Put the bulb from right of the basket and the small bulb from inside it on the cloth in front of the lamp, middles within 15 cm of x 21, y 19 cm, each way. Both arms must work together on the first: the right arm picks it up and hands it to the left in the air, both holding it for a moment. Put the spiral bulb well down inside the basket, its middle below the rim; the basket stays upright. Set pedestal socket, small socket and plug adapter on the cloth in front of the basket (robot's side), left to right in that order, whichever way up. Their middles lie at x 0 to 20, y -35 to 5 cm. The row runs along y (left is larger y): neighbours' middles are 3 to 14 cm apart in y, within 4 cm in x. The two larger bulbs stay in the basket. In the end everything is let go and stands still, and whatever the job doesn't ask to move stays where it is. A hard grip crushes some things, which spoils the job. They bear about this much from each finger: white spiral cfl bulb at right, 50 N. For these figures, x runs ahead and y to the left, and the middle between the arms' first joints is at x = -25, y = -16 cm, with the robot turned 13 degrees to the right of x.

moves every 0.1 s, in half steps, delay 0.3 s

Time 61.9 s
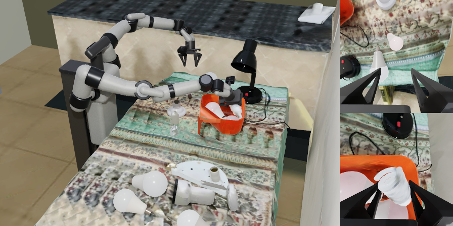C534 R584768658538581544592472472063e474727626 L531761748503593464416521549074e447700756

R499508498
R499514498
R500512500
R501514497
R501518497
R501514497
R499514498
R500516500
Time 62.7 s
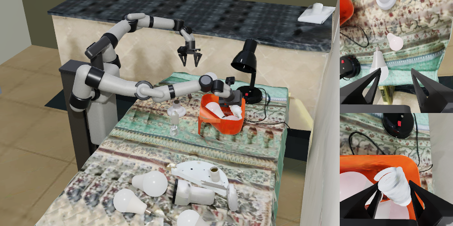C534 R584769658538582544592472472063e474728626 L531761748503593464416521549074e447700756

R500514500
R501516496
R501518496
R501516496
R501512496
